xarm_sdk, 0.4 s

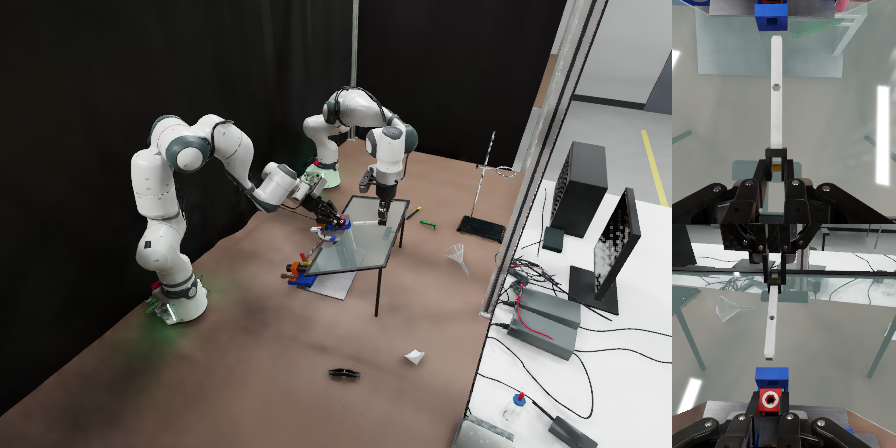R 381 -37 233, 82 17 -55, 20 -98 0, 18. L 549 1 281, 0 0 -100, -19 98 0, 18. Camera 954 -1103 1122, -39 70 -60, 88 48 0
right.set_servo_cartesian([381.4, -37.2, 232.7, -179.9, -56.8, 11.6])
right.set_gripper_position(174)
left.set_servo_cartesian([549.0, 0.7, 280.5, 179.8, 0.2, -169.1])
left.set_gripper_position(169)

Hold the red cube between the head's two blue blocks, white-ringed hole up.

right.set_servo_cartesian([381.5, -37.1, 232.8, -179.9, -56.8, 11.7])
right.set_gripper_position(2)
left.set_servo_cartesian([540.6, -3.6, 276.3, 181.3, -0.7, -168.7])
left.set_gripper_position(5)
